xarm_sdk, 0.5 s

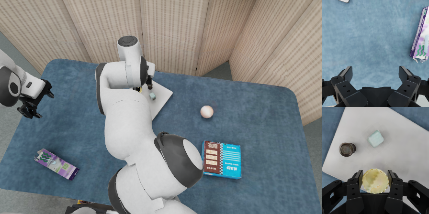R 618 150 81, 0 -1 -100, -100 -6 0, 45. L 411 479 203, 0 0 -100, -99 12 0, 85. Camera 153 -42 897, 43 7 -90, 17 -99 0
right.set_servo_cartesian([617.9, 150.1, 81.5, 179.9, -0.5, -86.5])
right.set_gripper_position(451)
left.set_servo_cartesian([410.8, 479.3, 202.7, -179.8, -0.2, -97.0])
left.set_gripper_position(848)

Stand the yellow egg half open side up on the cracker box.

right.set_servo_cartesian([606.4, 128.4, 115.9, 180.0, -0.3, -85.6])
right.set_gripper_position(53)
left.set_servo_cartesian([410.8, 479.3, 202.3, -179.9, -0.2, -97.0])
left.set_gripper_position(850)
